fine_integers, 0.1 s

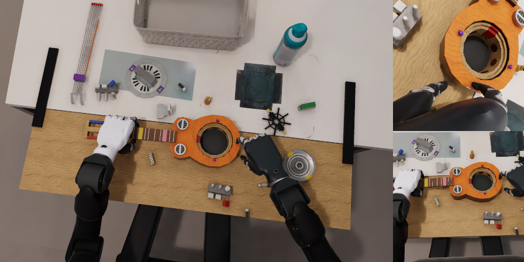R 460 -140 51, 12 46 -88, 82 46 35, 37, tips -16 91 168, -16 150 178, -33 104 137, -39 104 115, -53 104 115. L 465 168 47, 5 -50 -87, 99 -12 12, 33, tips 42 106 148, 42 164 146, 50 116 106, 63 116 91, 86 113 82. Camera 297 -33 1038, 20 3 -98, 14 -99 0
46049,-14002,5126,-13951,-25798,-7195,3723,-1648,9118,16829,-1600,15045,17807,-3338,10419,13662,-3895,10435,11535,-5342,10406,11477,46532,16843,4697,20375,17486,-4165,3268,4173,10565,14832,4158,16441,14567,5001,11646,10643,6262,11582,9112,8556,11330,8205

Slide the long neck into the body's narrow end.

44673,-14497,2506,-14041,-25459,-6126,4170,-1641,9174,16815,-1597,14964,17802,-3338,10419,13662,-3895,10435,11535,-5341,10406,11476,46629,16010,4670,20420,17459,-4416,0,4176,10546,14836,4156,16415,14565,5000,11646,10641,6262,11582,9112,8553,11331,8199
